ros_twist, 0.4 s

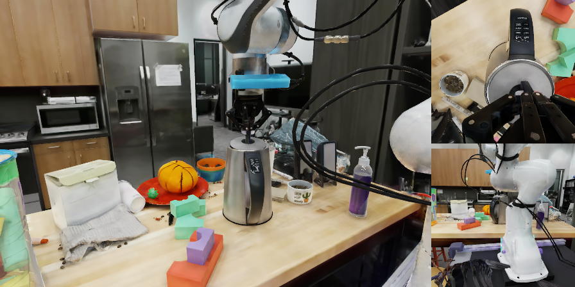R 453 25 240, -1 2 -100, 57 82 1, 0. Camera -25 515 408, 76 -60 -26, -62 -78 -2

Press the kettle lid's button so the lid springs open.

twist: {linear: {x: 0.009, y: -0.006, z: 0.078}, angular: {x: 0.01, y: 0.00, z: 0.00}}
gripper: {position: 0.000}
